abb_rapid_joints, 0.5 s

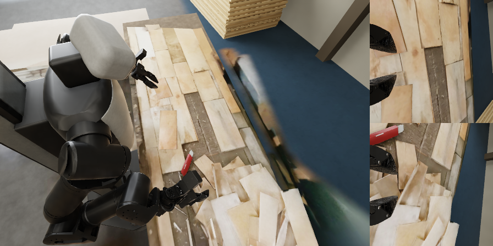R joints 39 -3 -22 -162 11 69 40, 292 -312 175, 70 11 -70, 17 -98 2, 41. L joints 37 11 36 -148 -6 61 -58, 284 355 151, 63 -29 -72, -35 -93 7, 41. Camera 145 -460 970, 20 50 -84, 93 -37 0
T_ROB_R: MoveAbsJ [39.1,-2.9,-22.5,-162.0,10.6,69.1,40.1], vmax, fine, tool0;
T_ROB_R: g_MoveTo 41.1;
T_ROB_L: MoveAbsJ [37.3,10.9,36.2,-147.9,-5.5,61.2,-58.3], vmax, fine, tool0;
T_ROB_L: g_MoveTo 40.7;

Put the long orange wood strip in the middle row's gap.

T_ROB_R: MoveAbsJ [29.0,-0.1,6.2,-156.9,-20.9,83.9,-24.9], vmax, fine, tool0;
T_ROB_R: g_MoveTo 39.3;
T_ROB_L: MoveAbsJ [26.1,15.0,10.0,-143.1,-9.0,79.9,-41.9], vmax, fine, tool0;
T_ROB_L: g_MoveTo 39.6;
